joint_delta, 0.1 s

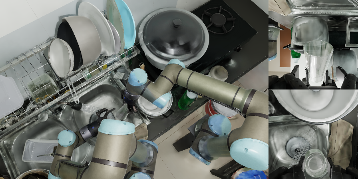R joints 110 -95 117 -116 -77 -62, 350 89 191, -2 24 -97, -99 10 5, 46. L joints -46 -107 -124 -127 46 179, 350 144 167, -4 -100 -3, 100 -4 0, 76. Camera 75 230 1264, 29 -20 -93, -57 -82 0

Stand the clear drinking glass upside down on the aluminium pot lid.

R500500500500500500459 L507510507484505501501
